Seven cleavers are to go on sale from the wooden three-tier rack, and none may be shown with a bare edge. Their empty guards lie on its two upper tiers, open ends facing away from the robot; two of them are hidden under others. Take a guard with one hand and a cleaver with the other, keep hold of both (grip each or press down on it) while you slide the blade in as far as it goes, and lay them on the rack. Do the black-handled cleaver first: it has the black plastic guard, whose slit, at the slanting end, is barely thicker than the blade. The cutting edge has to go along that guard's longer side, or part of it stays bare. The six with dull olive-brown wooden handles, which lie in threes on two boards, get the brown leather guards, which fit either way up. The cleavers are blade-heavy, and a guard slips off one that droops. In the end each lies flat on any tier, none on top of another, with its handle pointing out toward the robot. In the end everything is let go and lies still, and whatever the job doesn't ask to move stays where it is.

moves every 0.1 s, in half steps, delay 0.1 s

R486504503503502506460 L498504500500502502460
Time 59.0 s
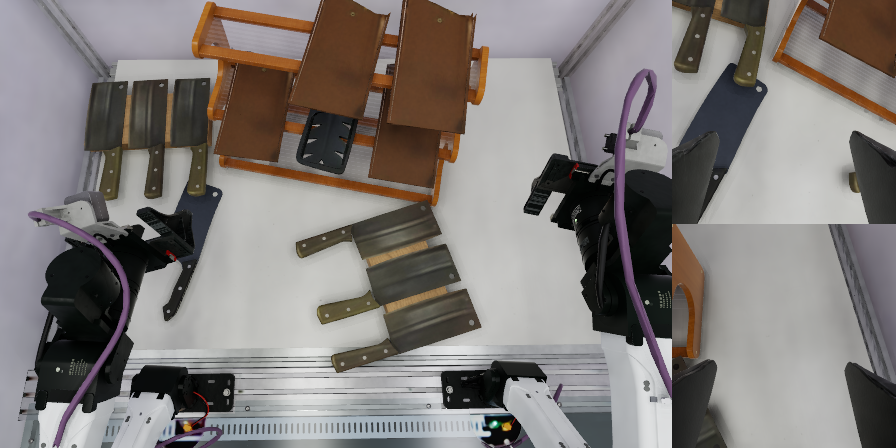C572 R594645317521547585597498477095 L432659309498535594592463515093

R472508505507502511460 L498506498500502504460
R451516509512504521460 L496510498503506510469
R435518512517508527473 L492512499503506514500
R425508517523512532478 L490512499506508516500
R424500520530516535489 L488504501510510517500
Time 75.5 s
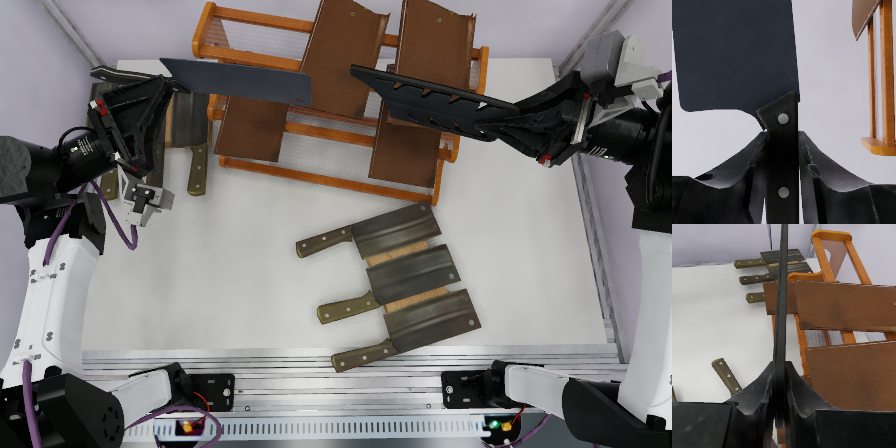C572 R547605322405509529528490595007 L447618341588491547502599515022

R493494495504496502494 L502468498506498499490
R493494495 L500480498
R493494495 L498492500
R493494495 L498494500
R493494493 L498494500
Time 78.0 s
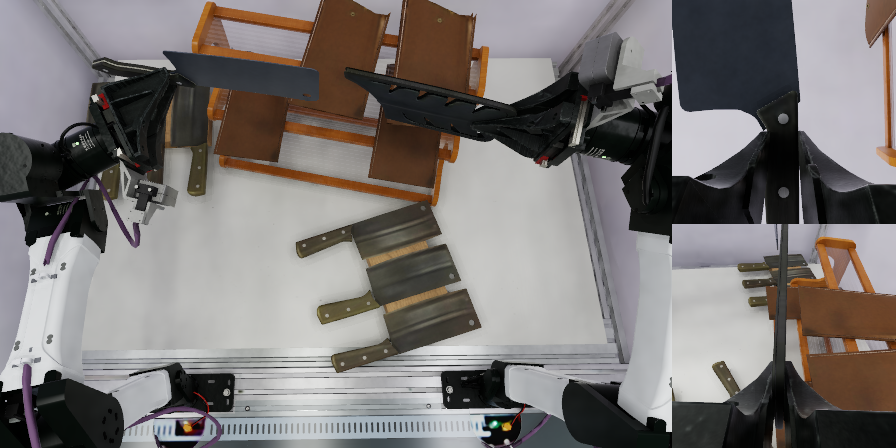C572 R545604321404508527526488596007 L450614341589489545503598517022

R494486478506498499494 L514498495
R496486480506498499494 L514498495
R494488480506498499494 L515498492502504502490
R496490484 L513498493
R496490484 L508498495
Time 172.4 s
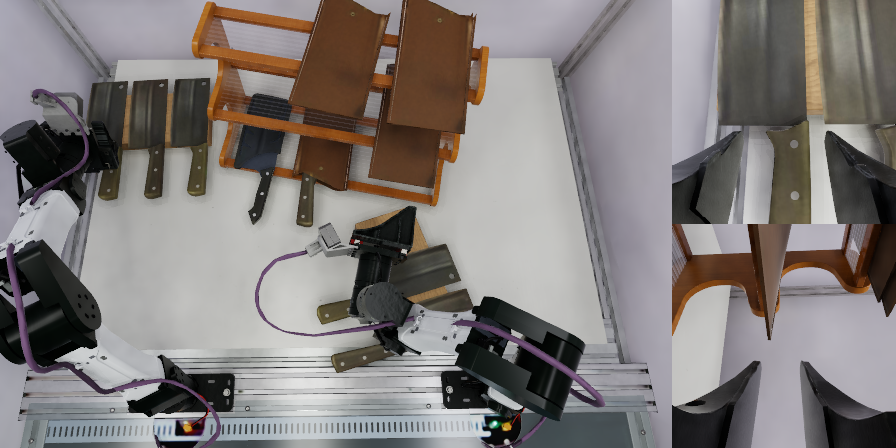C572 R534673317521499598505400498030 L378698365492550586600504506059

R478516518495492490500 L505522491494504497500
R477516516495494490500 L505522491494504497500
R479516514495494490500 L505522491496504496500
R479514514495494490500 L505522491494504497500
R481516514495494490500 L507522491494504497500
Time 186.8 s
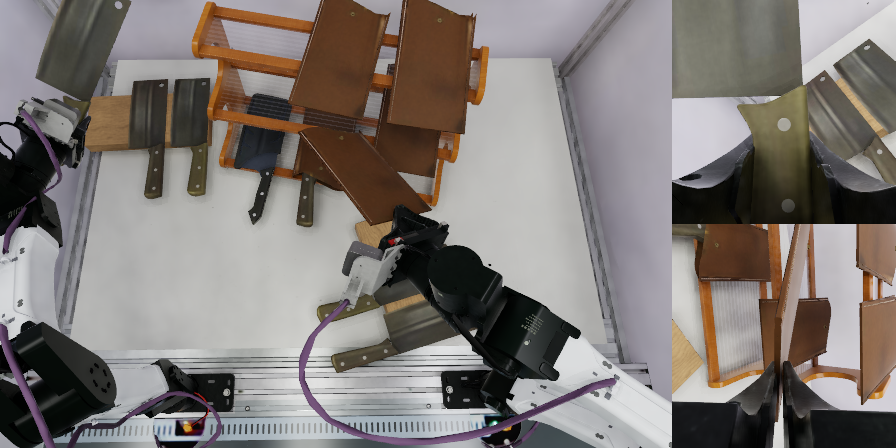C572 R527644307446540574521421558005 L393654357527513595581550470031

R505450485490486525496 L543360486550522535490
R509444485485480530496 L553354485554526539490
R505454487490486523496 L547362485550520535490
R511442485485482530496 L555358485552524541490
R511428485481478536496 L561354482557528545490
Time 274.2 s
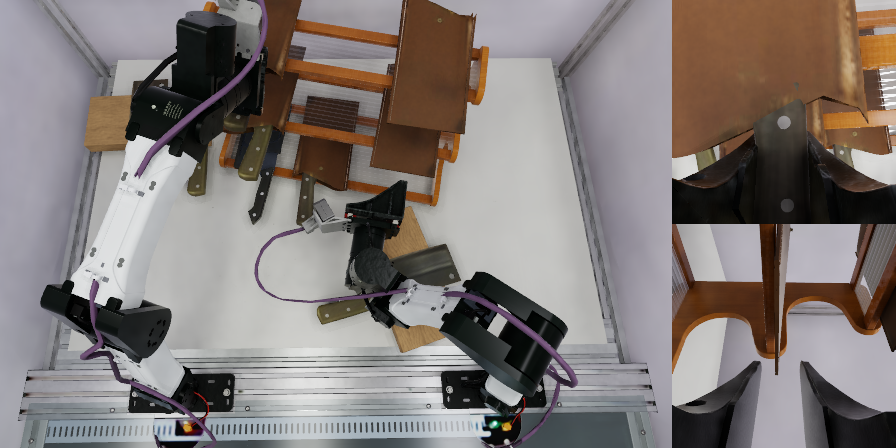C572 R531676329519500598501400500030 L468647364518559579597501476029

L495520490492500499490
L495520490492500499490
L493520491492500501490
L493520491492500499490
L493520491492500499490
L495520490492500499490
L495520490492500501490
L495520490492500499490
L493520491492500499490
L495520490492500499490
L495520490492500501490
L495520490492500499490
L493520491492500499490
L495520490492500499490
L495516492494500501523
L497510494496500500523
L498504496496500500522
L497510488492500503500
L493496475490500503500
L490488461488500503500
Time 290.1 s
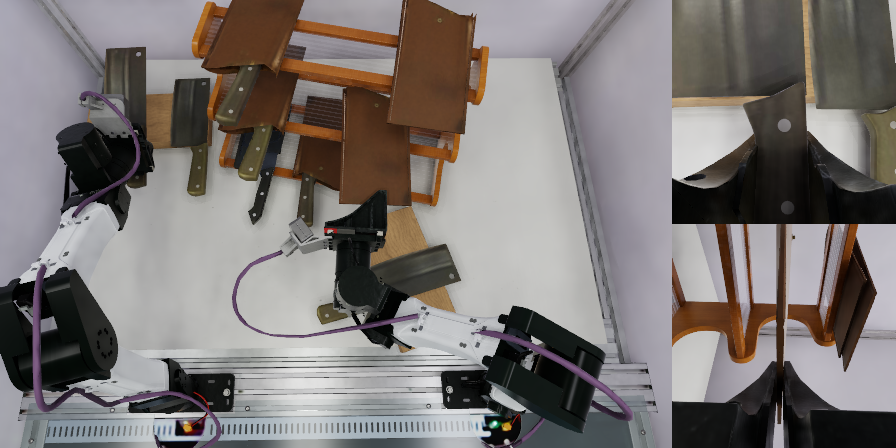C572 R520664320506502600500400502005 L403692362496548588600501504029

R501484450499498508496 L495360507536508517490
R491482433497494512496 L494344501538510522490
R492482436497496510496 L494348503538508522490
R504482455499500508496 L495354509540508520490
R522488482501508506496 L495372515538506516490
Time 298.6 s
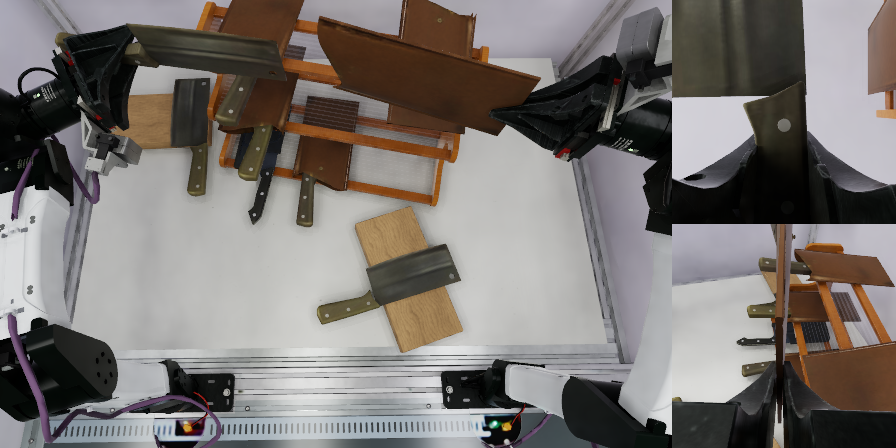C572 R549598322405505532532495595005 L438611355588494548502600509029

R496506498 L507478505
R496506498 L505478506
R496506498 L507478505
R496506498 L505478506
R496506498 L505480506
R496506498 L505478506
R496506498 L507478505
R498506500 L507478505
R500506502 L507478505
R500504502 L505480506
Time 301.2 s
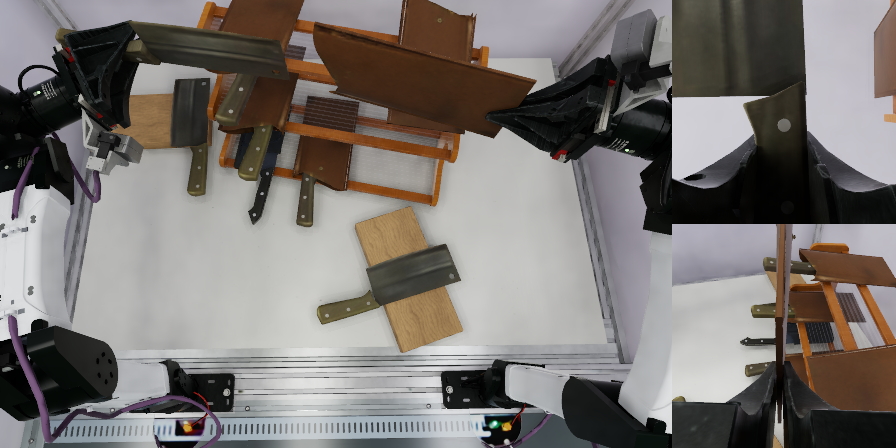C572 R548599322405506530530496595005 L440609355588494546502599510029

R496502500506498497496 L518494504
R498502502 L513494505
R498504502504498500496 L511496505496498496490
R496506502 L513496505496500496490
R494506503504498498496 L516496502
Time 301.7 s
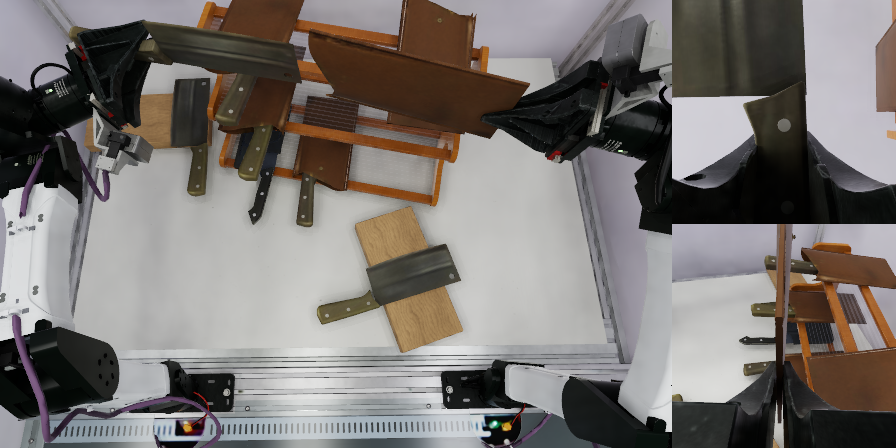C572 R547600322404506529529494596005 L444609354590493544502599510029

R496498500506498497496 L510496503
R498492498506500499496 L508496503496498498490
R500490498 L507496505496498498490
R500488498 L505496506
R500490498 L502496504
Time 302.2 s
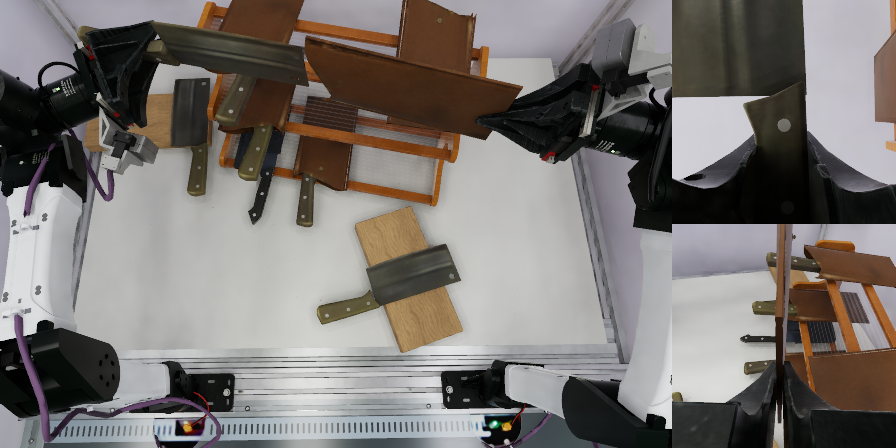C572 R546602322404506528527493596005 L447609354591494542503600509029

R502490498 L501498506
R502490498 L499498506
R502490498 L499498506
R502490498 L499498506
R502490498 L499498506
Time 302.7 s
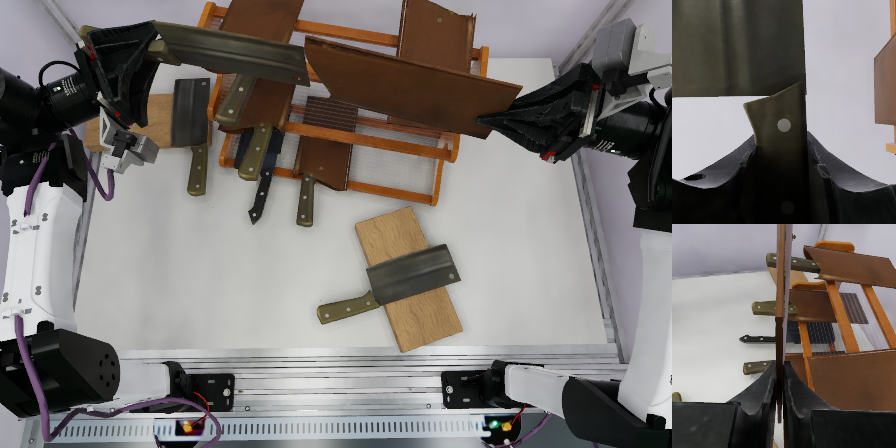C572 R546602322404506528527493596005 L447609354591494542503600509029

R502490498 L498498504
R502490498 L498498504
R502490498 L498496504
R502492498 L498496504
R502492496 L498496504
R502494496 L498496502
R502494496 L498496502
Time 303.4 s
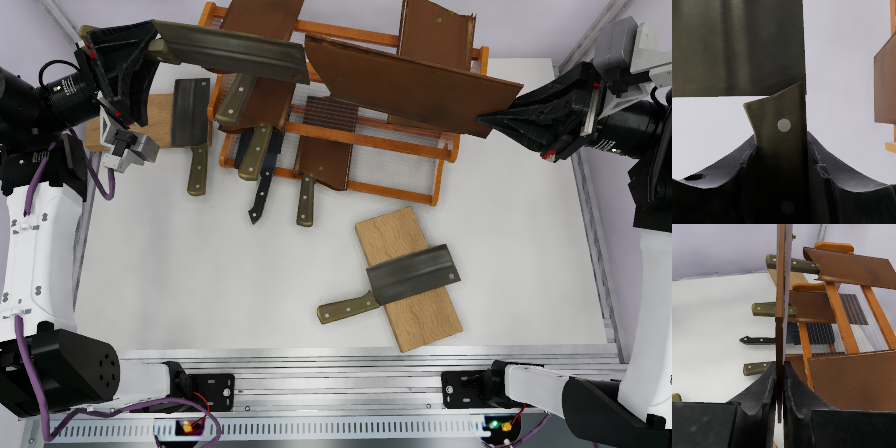C572 R546601322404506528527493596005 L447609354590494542503600508029

R502496496 L500498502
R502496496
R502496496
R502496496
R502496496
R502496496
R502496496
R502496496
R502496496
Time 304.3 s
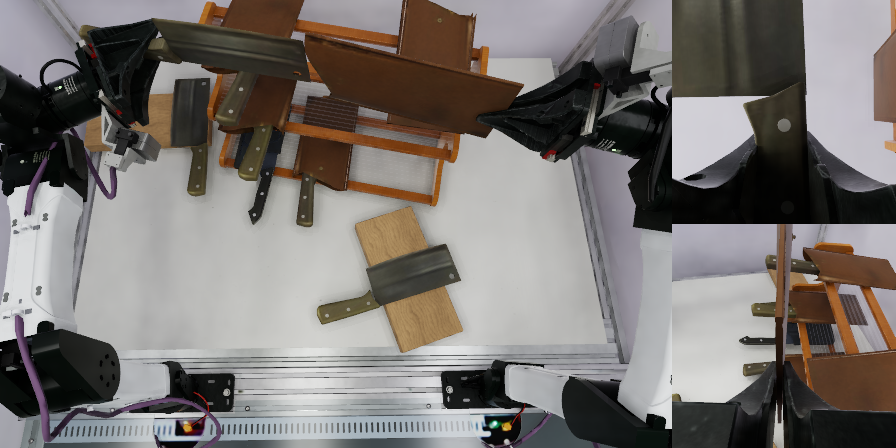C572 R546601322404506528527493596005 L447609355590494543503600508029

R502496496 L500496498
R502496496 L500496498
L500496498
L500496498
L500496498
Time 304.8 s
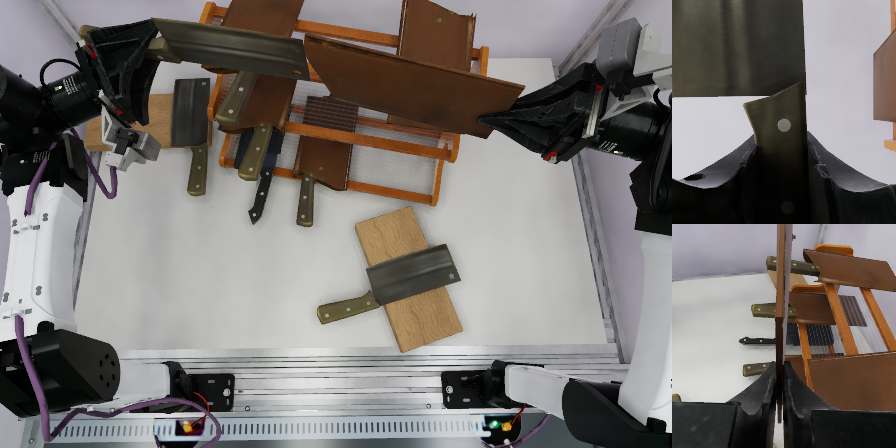C572 R546600321404506528527492596005 L447609355590494544503600508029

R500502504 L500496498
R500502504 L500496498
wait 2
R500502504
hold
R500502502494500501496 L518500494500506500490
R500502500490500503496 L533500493500510500490
R496502498490500503496 L545500490500512500490
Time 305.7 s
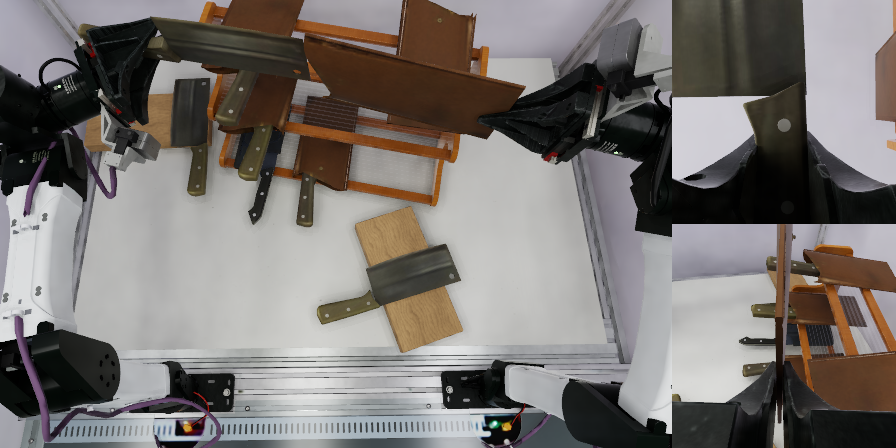C572 R546600321404506528527492596005 L448608355590494543503600508029

R492502497492498501496 L547500489500514500490
R490502497 L541500490500512500490
R490502497498496500496 L535500491500510500490
R490500499 L525500493500508500490
R492500499 L523500492500508500490
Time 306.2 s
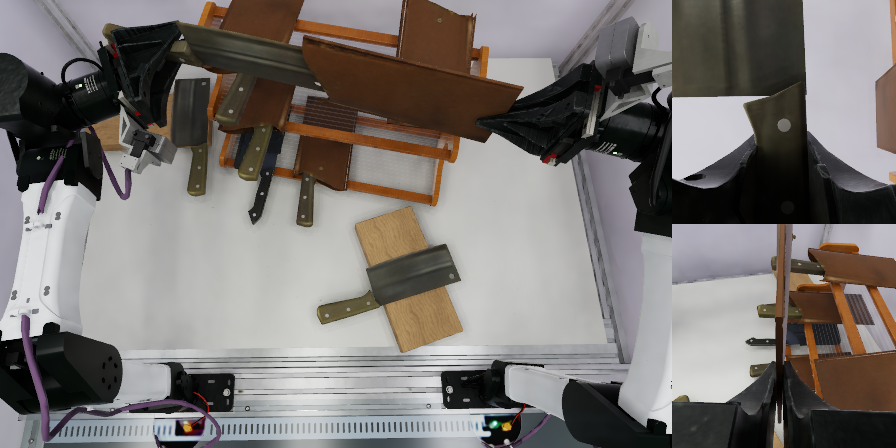C572 R545600321404506527527495596005 L455608353593494537504600508029

R492500499 L522500494500506500490
R490500499 L521500492500506500490
R490500499 L520500494500506500490
R490500499500496500496 L518500494
R490500499 L518500494500506500490
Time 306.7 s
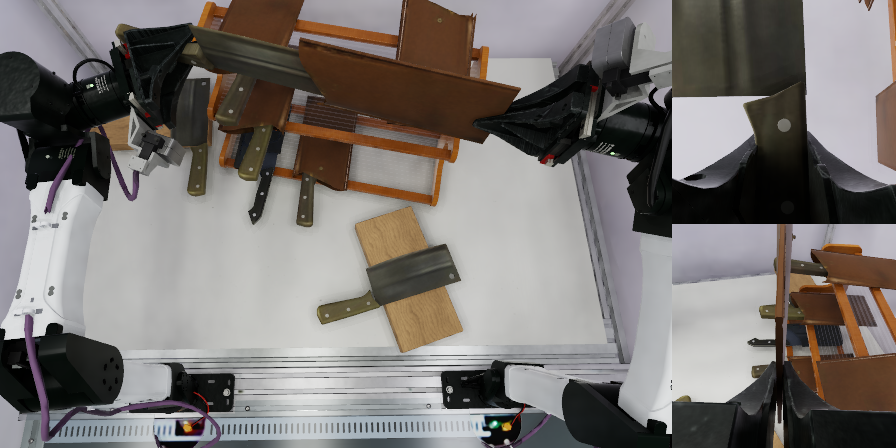C572 R545600320404506526526496596005 L459608352594493534504600508029

R490500499 L520502494500506500490
R490500499 L518500494
R492500501 L514500495
R494500501 L508500495
R494500503 L506500497
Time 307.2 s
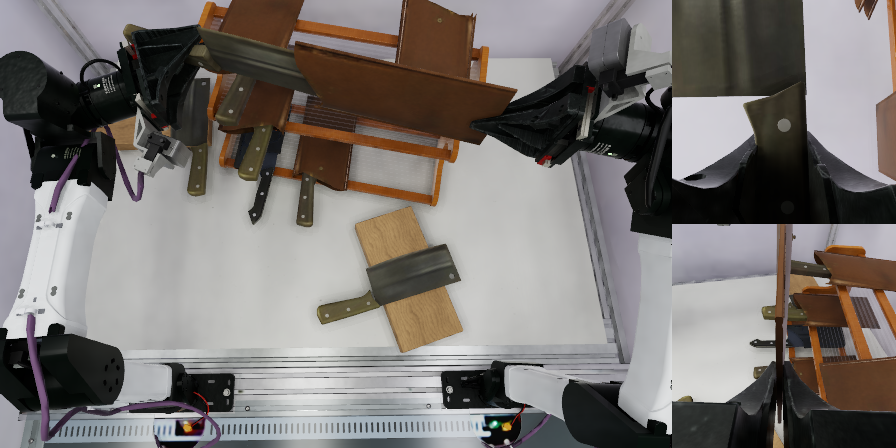C572 R544600320403506525525496597005 L461608352595493532504600508029

R494500503 L504502498
R496500502 L504502498
R496500502 L504502498
R496500502 L504502498
R496500502 L504502498
R496500502 L504502498
R496500502 L504500498
R496500502 L504502498
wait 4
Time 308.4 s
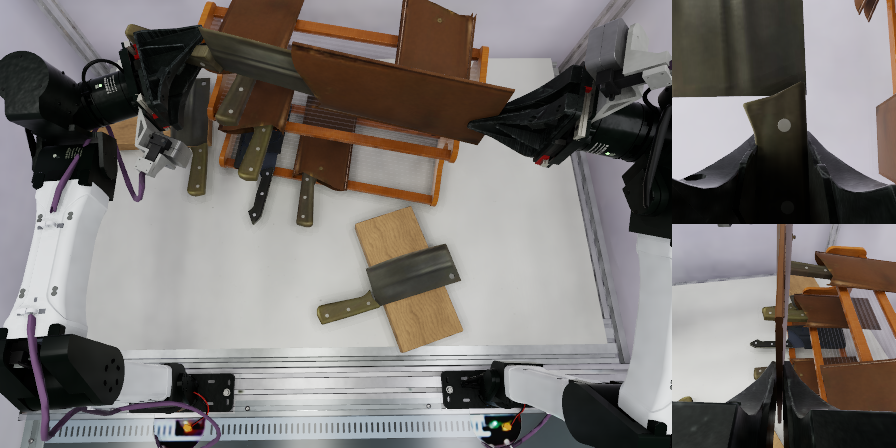C572 R543600320403506525525495597005 L462608352595493531504600508029

hold
R488502505 L511498489500498500490
R479502508 L520496480498494502490
R463502512 L537492466498488504490
R455504516 L544490456497484506490
R450508521 L548494461499484506490
R448512525 L551506471496488504490
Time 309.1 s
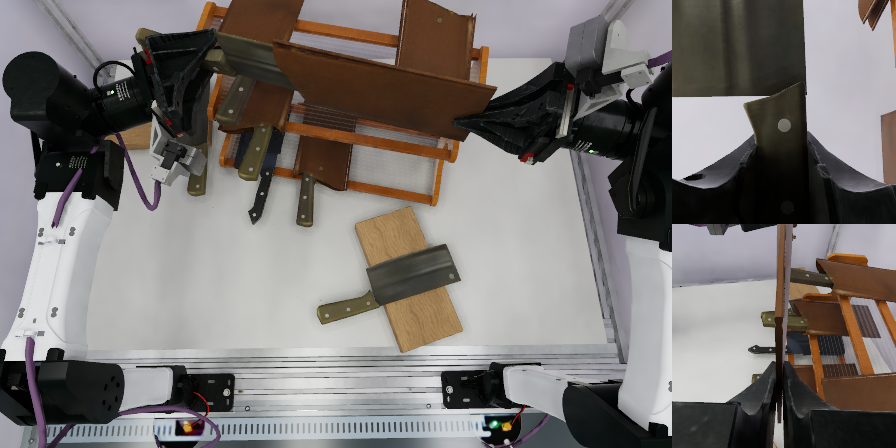C572 R536599320403505525524493597005 L468604346593494536502599510029

R449516529492500501496 L557520482494494505490
R453518531492500501495 L553530491492496503490
R467516527492500501495 L534528497494496503490
R472508519 L527520493
R477502514 L521510490
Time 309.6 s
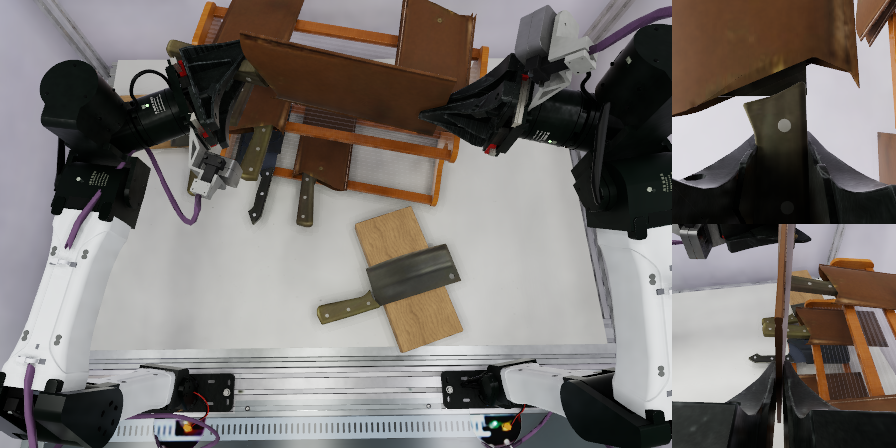C572 R529601323403506524524496597005 L478605344593496537501600507029

R479498510 L519504488
R479498508 L519504488
R479496508 L517502486
R480496506 L515502486
R482496504 L515502486
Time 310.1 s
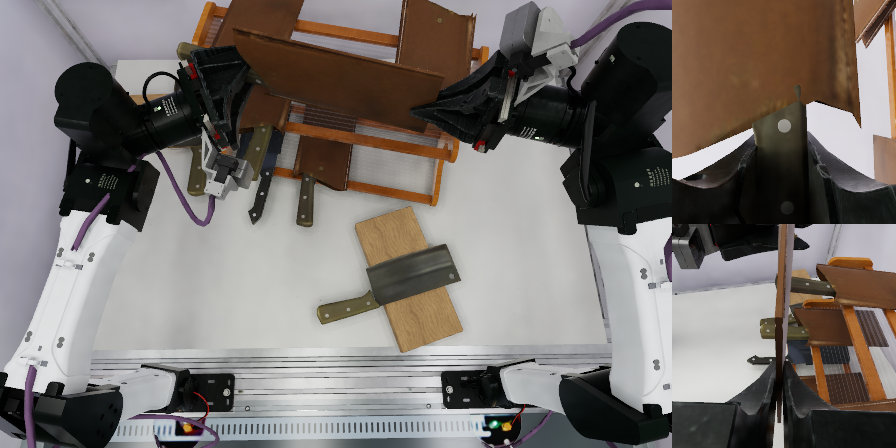C572 R526602325404507526526496597005 L480606344592497540501600506029

R484496504 L516504482504506502490
R490496501 L512504483504508502490
R496496498 L506504483504508502490
R498496498 L504504483504508502490
R498496496 L504502483504508502490
R498496498 L504504483504508502490
R498496498 L504504483504508502490
R498496498 L504504483504508502490
R498496496 L504504483504508502490
R498496496 L504502483504508502490
R498496498 L505504485504508502490
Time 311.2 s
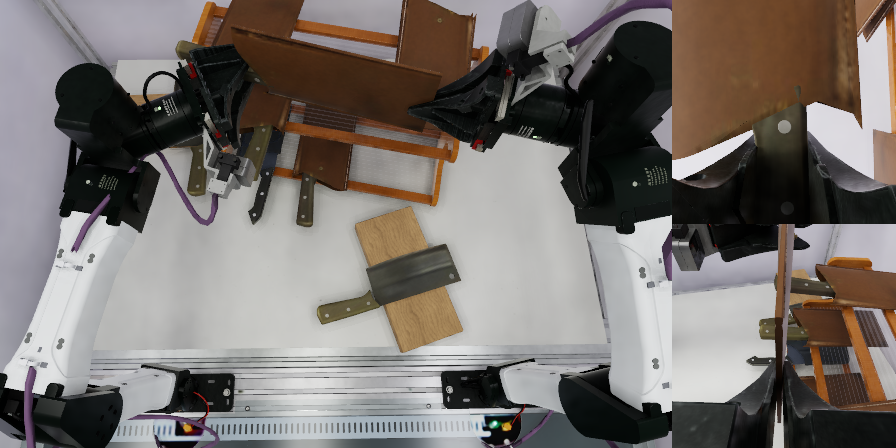C572 R526602325404507526526496597005 L480606345591497542501600505029

R498496500 L505502487504508502490
R498496500 L507502487504508502490
R498494500 L507502487504508502490
R498494500 L507502487504508502490
R498496500 L507502487504508502490
R498496500 L507502487504508502490
R498494500 L507502487504508502490
R498494500 L507502489504508502490
R498494500 L507502489502508502490
R498494500 L507500491502506502490
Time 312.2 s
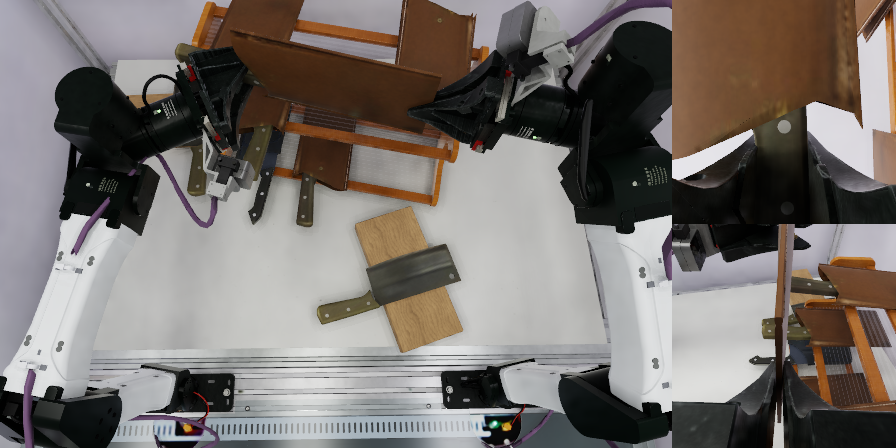C572 R526602325403507525525497597005 L479606344591497541501600506029

R498494502 L507500491502506502490
R498494502 L507500491502506502490
R498494502 L507500491502506502490
R498494500 L505500491502506502490
R498494502 L507500491502506502490
R498494502 L507500491502506502490
R498494502 L505500491502506502490
R498494502 L505500491502506502490
R498494502504498500540 L507500491502506502490
R498494502504498500540 L507500491502506502490
R500494500504500500540 L507500493
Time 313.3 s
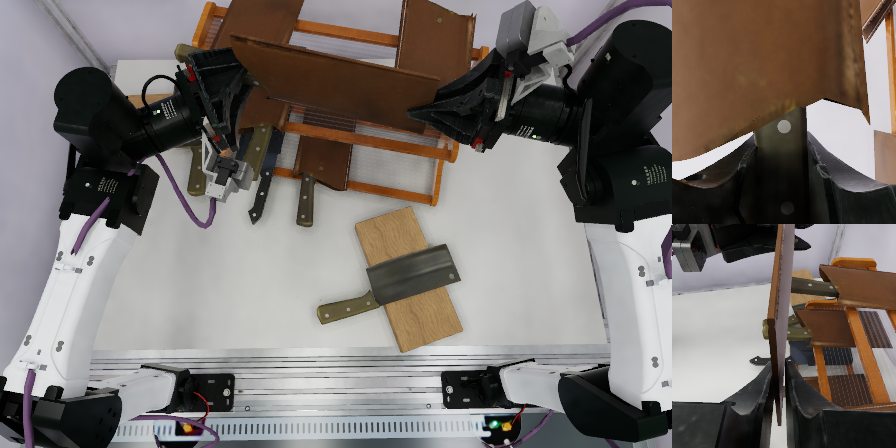C572 R526601325403506525524496597025 L480607343592497539500600507029

R500502498500500500515 L498496504
R500508500498500498511 L495496509498494498490
R500508500498500498506 L493496511498492498490
R502510498 L493496513496490498490
R502510498 L493496513496490498490
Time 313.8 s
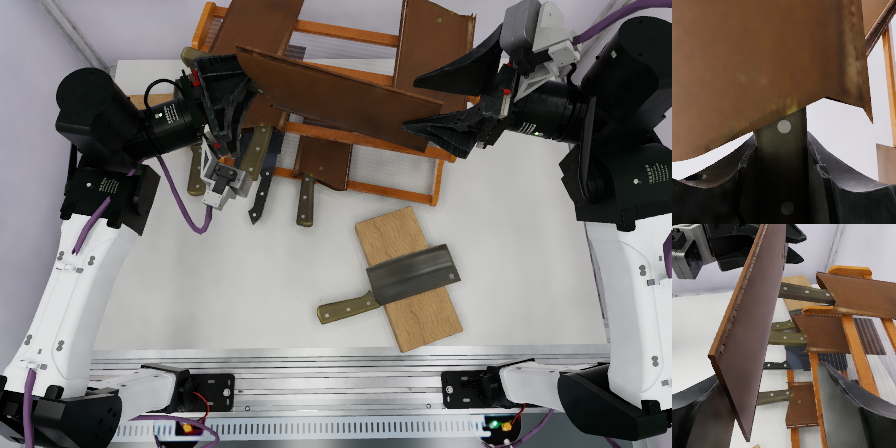C572 R525600325403505524524494597056 L481607341594497535500600509029

R500510500 L493496513496490498490
R502510500 L491482509500490496490
R502510500 L488468505506488495490
R508512497 L489468507506488495490
R516512494 L489468507506488495490
R533512489 L481470510504488496490
R547512483496502498500 L473472513504488496490
R560512478494502499500 L461474516504486496490
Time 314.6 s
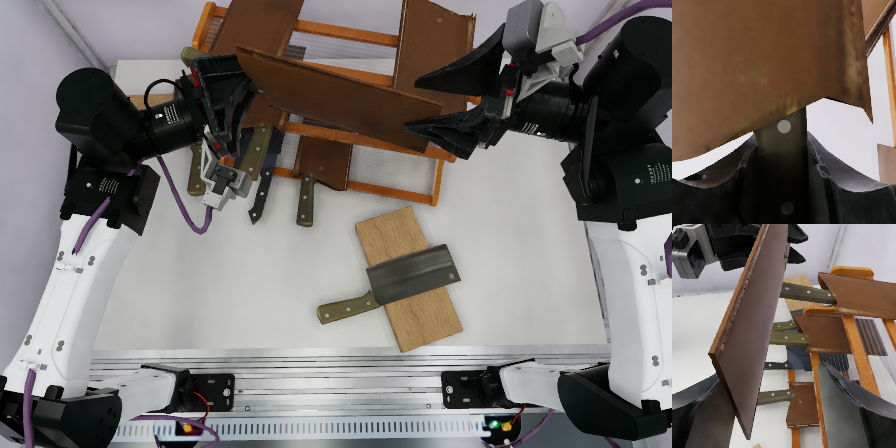C572 R527600325403505523523494597056 L481607341594497534499600509029

R566514473494504497500 L453476517502488496490
R571514483494508497500 L450478507497484488490
R572518493494512497500 L453480495490482479490
R568522501495516494500 L465488475483478468490
R563522504497520494500 L470486463478476458490
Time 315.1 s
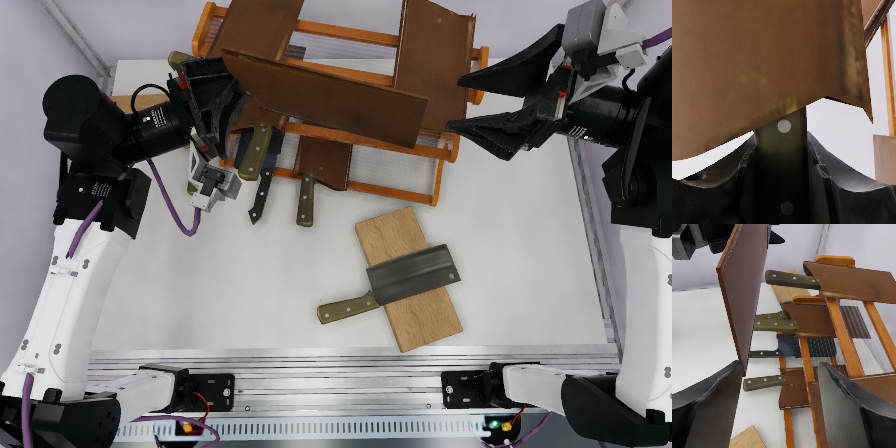C572 R539599325404505529529494596056 L477608340593496536502600507029

R553522505503522490473 L473486452475472450490
R545520506507524487473 L475486450474470444490
R537520510511528485480 L481494448474470440490
R534522517510532483500 L479500452474470438490
R528522515509528485500 L474492476479470446490
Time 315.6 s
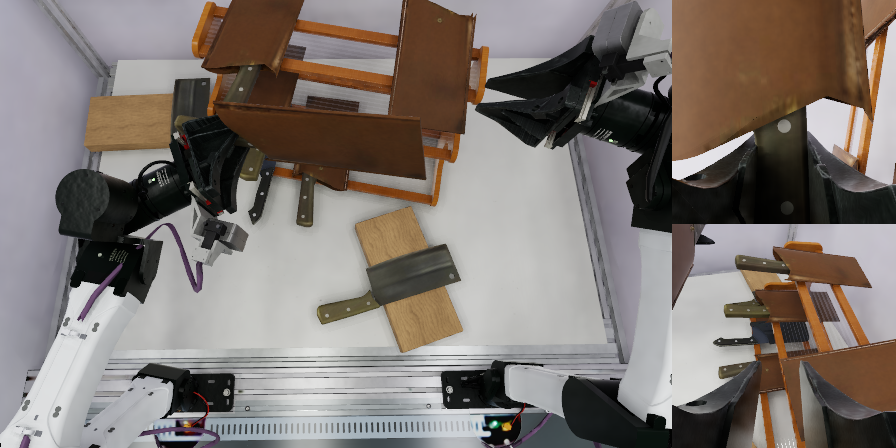C572 R547599328408506540538486591030 L478615324590483541521597493029

R526526518508530483500 L470496483477468446490
R524530522508530481500 L468498483477468446490
R522530522506528483500 L466506485477468448490
R516528521508528481500 L468512477477470448490
R514526521510530479500 L466508477477470446490
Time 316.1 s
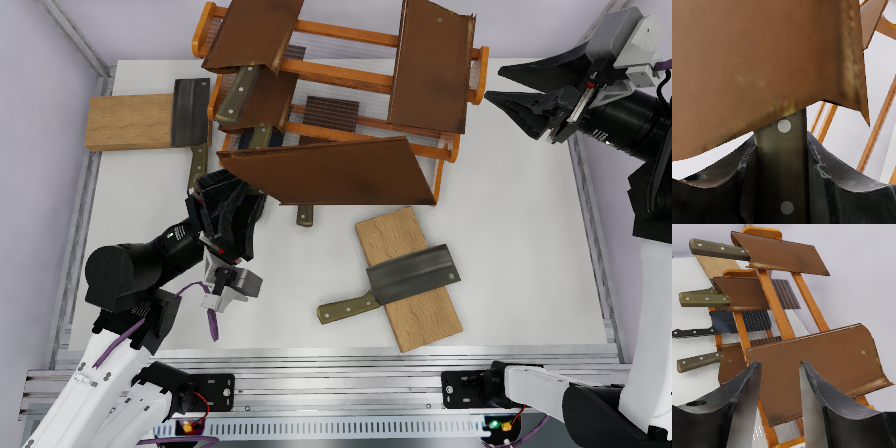C572 R550599332415509553549475583030 L480623312584473547540590480029

R514524519512528479500 L464508483477468448490
R516522519514530479500 L464516481473470450490
R518520522516532476500 L462518484471468451490
R516518523516530476500 L461518488471468453490
R516512525518530476500 L463526488465468455490
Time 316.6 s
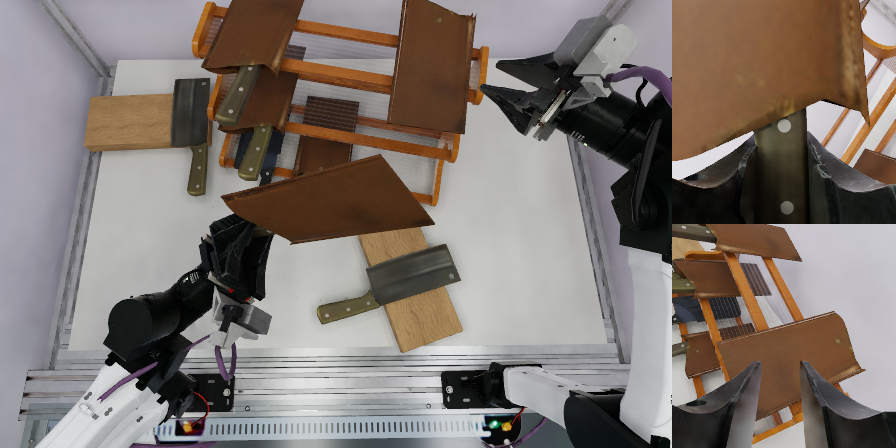C572 R550601336425512565557462573030 L482634300577467555555577468029

R519514526520532474500 L463534492462468458490
R518512522518530476500 L462536498460468462490
R516510523520532474500 L464550500454468466490
R518506524522532474500 L466560501451466471490
R520506520520530474500 L468554503455468474490
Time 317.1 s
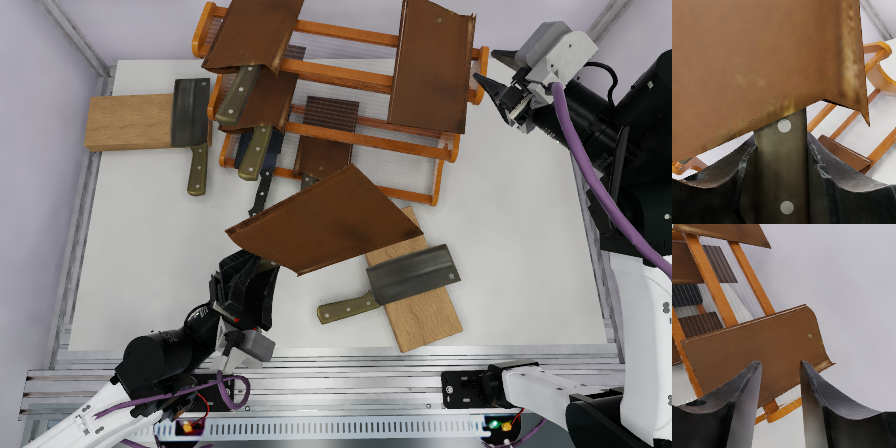C572 R548602340435513575560448561030 L482645292570471565566562457029

R520504522522532474500 L472562499451468477490
R522502524521534472500 L470566499450466479490
R520504520520532474500 L470554503456468478490
R520502522522534474500 L474560499452466481490
R521504526523536472500 L474566499450464483490
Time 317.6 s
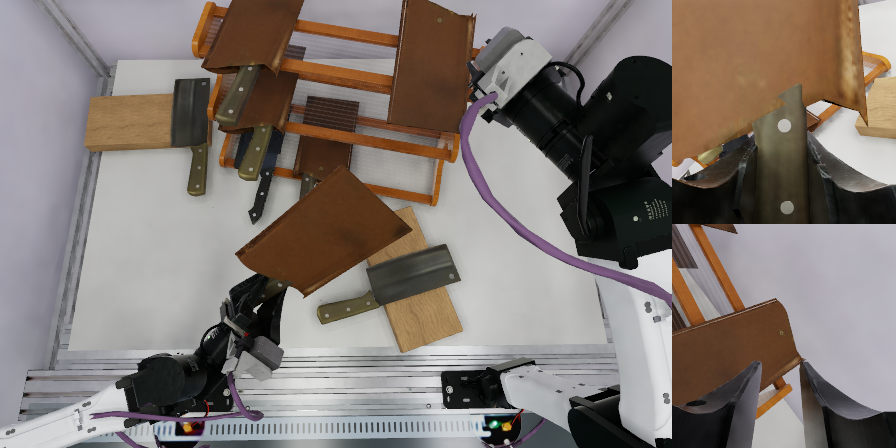C572 R547601344446511584559435547030 L483659286566486573569550447029

R520506520520532474500 L474550503456464482490
R520502522521534472500 L482554502454464484490
R523500526521536472500 L482558504450458487490
R517502530523540468500 L493552509446452485490
R513508533523540466500 L503538512444450483490
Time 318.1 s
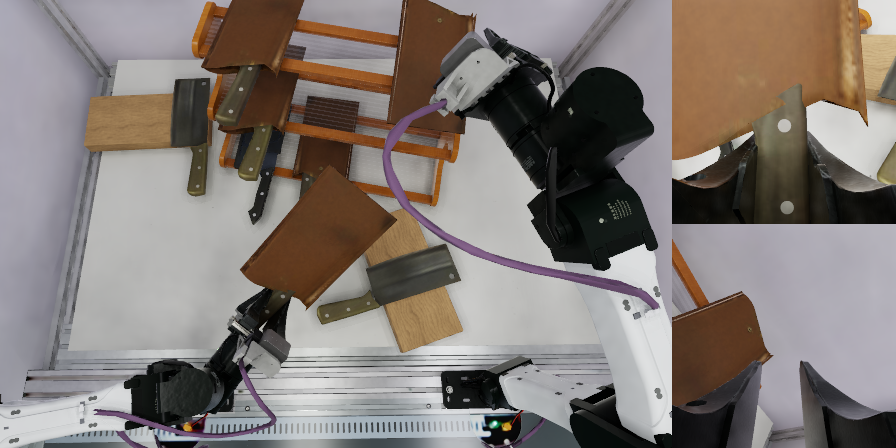C572 R546600346458506591556423531030 L482672283559504581574536444029

R514514537521542466500 L517498528450446477490
R515516535521542466500 L522472542453440470490
R517512530519542468500 L526448558459438468490
R518506524519538470500 L525440568467436469490
R520504516514532477500 L512448557480448476490
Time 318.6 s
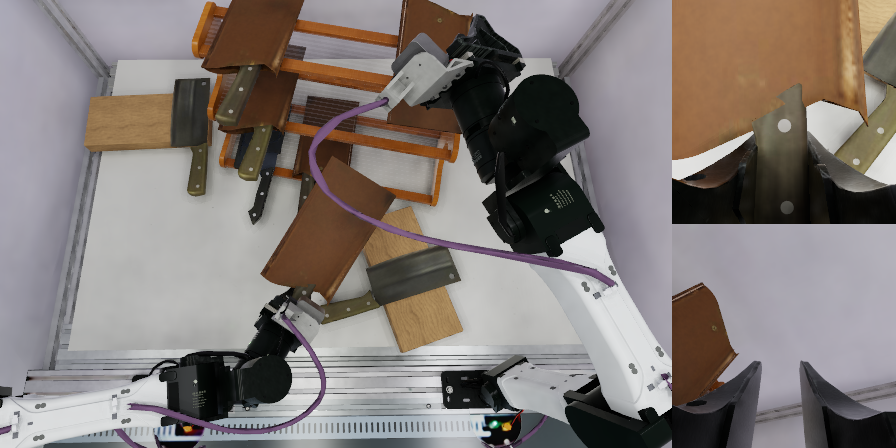C572 R543600351474499597546412511030 L490678285543532584584518450029

R521506512510528479500 L507454550486456479490
R517508508508524483500 L502458544490462485490
R513512509506520483500 L505454550493464487490
R509518509502518484500 L505450550497464488490
R509522507499514486500 L498454542501470490490
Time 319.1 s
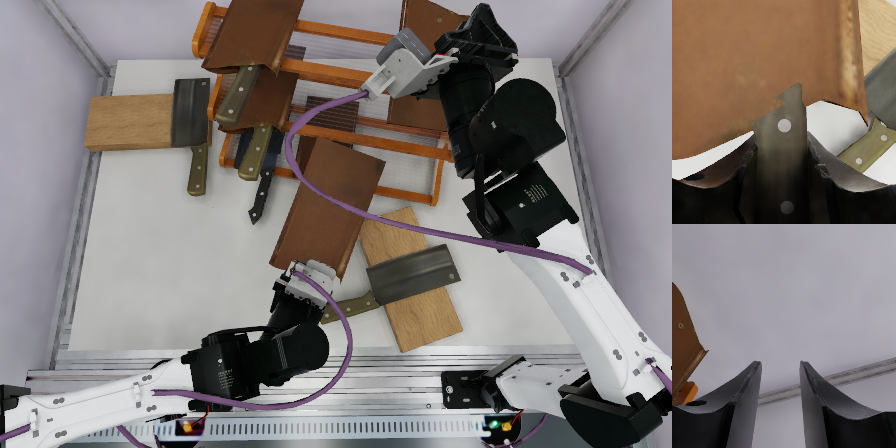C572 R543598353485492598540408498030 L494675290533542584592506461029

R509524505499514488500 L496456539505472491490
R509522505499512488500 L494458539505472493490
R507522505499512488500 L496454543507470493490
R505526506497512488500 L499450546507470493490
R505528506497512488500 L497450547507470491490
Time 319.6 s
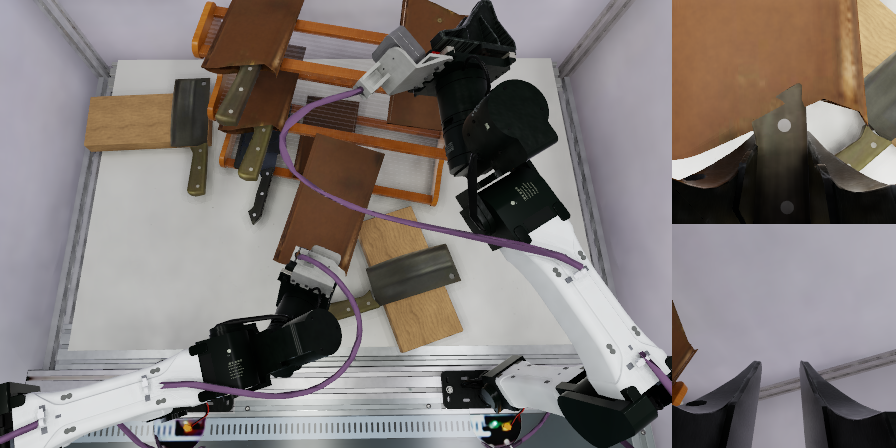C572 R543597354488489599537407494030 L496674292531547583593503464029

R505528506495510488500 L494452545509472493490
R507528505495510490500 L490456539511474493490
R507528505495508490500 L489460535512476495490
R506526503495508490500 L487462533514476495490
R504528504493508491500 L487460535514476495490
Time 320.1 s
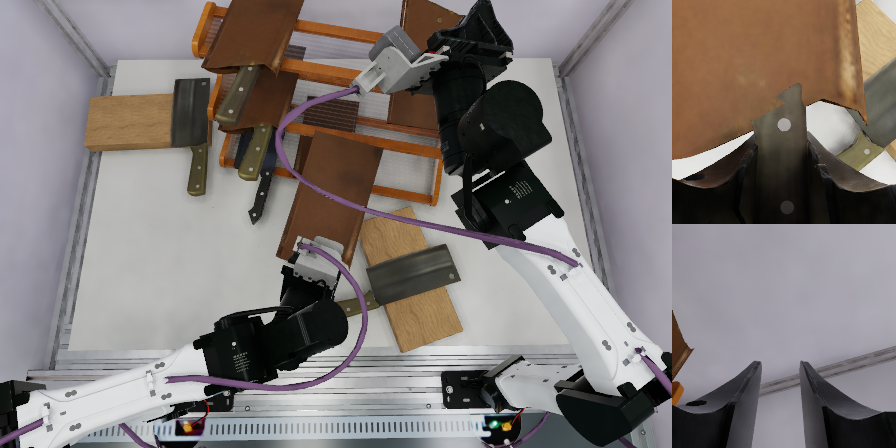C572 R543597354490488599536407492030 L497672293529549582594501466029

R504528504493508491500 L488458537516476494490
R504530504493506493500 L488458537516476494490
R504528504493506493500 L487458535516476494490
R504528504493506493500 L489458535516476494490
R506528503493506493500 L489458535516476494490
R506528503493506493500 L489458535516476494490
R504528504493506493500 L489458535516476494490
R504528504493506493500 L489458535516476494490
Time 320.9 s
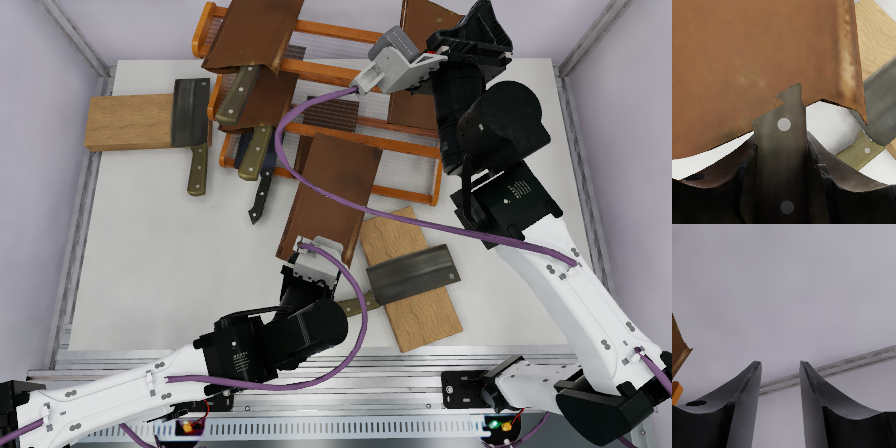C572 R543597354490488599535407492030 L497673293529549582594500466029

R504528504493506493500 L487460535516476496490
R504528504493506493500 L481468532514478499490
R506528503493506493500 L476478526514480501490
R504526504493506493500 L476484520512482503490
R504518502495504494500 L476486518512482503490
